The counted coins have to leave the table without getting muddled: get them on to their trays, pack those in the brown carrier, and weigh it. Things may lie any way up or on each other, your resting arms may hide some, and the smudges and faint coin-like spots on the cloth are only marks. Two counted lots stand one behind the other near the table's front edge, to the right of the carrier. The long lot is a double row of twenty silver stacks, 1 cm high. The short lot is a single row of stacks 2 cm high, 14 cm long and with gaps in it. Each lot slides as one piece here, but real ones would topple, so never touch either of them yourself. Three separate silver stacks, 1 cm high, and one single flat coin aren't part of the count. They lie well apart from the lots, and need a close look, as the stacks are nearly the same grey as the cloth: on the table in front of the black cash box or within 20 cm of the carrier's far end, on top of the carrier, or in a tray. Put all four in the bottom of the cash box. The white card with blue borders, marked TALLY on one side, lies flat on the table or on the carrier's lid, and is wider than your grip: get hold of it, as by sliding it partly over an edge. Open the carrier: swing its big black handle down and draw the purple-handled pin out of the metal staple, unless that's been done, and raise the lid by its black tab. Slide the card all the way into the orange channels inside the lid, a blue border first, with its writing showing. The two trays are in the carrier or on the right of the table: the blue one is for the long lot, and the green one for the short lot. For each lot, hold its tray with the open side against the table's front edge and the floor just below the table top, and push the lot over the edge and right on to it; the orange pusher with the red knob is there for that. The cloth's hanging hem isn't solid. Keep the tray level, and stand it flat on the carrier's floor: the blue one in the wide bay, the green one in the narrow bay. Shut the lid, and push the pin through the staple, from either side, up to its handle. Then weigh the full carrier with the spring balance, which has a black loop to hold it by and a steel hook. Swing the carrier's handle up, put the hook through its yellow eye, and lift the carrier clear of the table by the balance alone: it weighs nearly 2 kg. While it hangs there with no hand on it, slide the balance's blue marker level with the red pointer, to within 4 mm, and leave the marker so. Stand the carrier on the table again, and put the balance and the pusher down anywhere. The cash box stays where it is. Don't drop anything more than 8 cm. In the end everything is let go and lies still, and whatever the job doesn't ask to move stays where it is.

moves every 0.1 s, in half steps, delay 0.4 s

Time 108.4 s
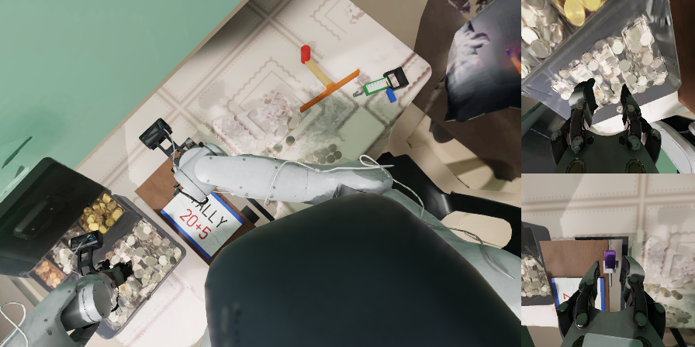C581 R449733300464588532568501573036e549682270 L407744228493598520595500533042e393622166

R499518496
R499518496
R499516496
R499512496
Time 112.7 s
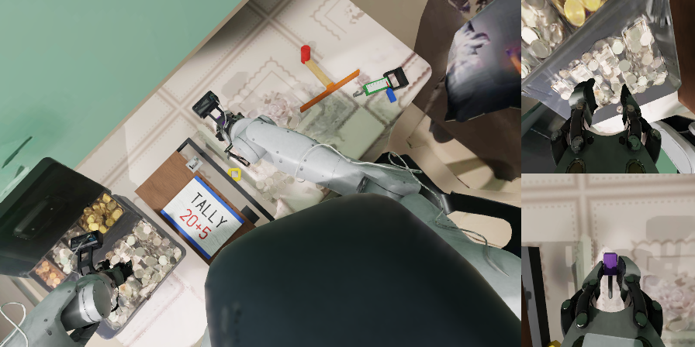C581 R469759331457581540568500573023e564687270 L407744228493598520595500533042e393622166

R497500501500500500518
R497498501499500502516
hold
hold
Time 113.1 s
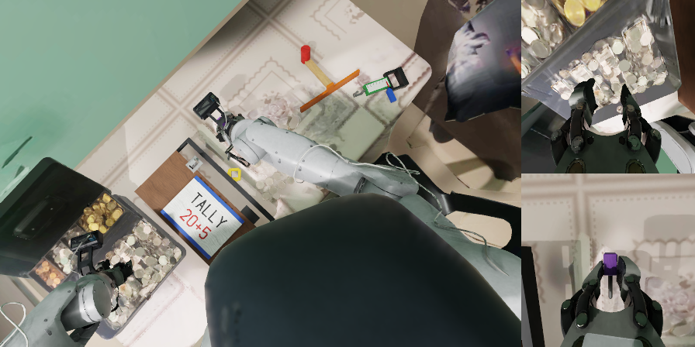C581 R469761331457581540568500573023e563688269 L407744228493598520595500533042e393622166

hold
hold
hold
hold
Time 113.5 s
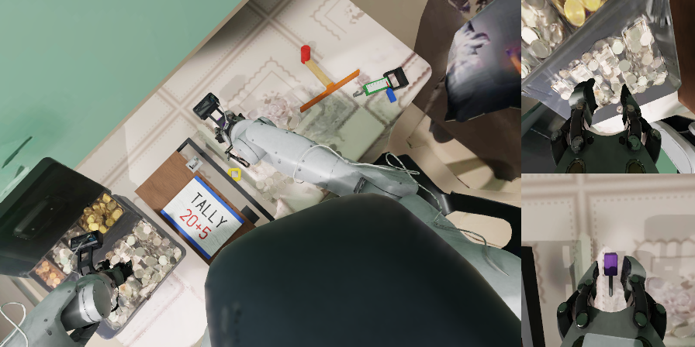C581 R469761330457581540568500573040e563688269 L407744228493598520595500533042e393622166

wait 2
R501488498 L504500501501500496480
R499476496 L508500503503498492480
R499470496 L506500502503498491487
R501470496 L504500501503498492500
R501470496498500499500 L503500503505498493500
R501470496 L505498504505498491500
R501468498 L504500499503496492500
